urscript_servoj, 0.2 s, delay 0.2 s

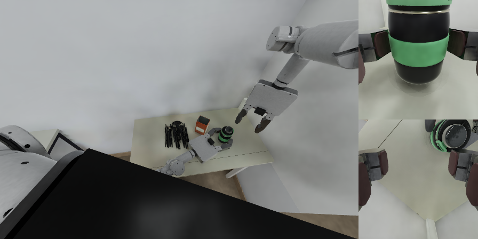R joints 26 113 71 46 -151 -74 22, 560 -255 225, -1 0 -100, 35 94 0, 101. L joints -68 -115 130 -84 -28 3 58, 552 -173 74, 74 -66 -15, -66 -75 1, 75. Torso joints 322. Base. Head 18 53. Camera 59 19 813, 58 18 -80, 29 -96 -1
servoj([0.4545, 1.9750, 1.2367, 0.7965, -2.6432, -1.2964, 0.3838]) # right
rq_move(0) # right
servoj([-1.1844, -2.0098, 2.2756, -1.4618, -0.4810, 0.0502, 1.0208]) # left
rq_move(69) # left
set_torso([0.322])
set_base([0.000, 0.000, 0.0000])
set_head([0.3113, 0.9192])

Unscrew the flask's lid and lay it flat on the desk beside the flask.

servoj([0.2565, 1.9801, 1.1512, 0.5172, -2.6200, -1.3632, 0.6475]) # right
servoj([-1.4550, -2.0091, 2.3340, -1.1304, -0.9546, -0.1563, 1.2850]) # left
rq_move(118) # left
set_torso([0.342])
set_base([0.000, 0.000, 0.0008])
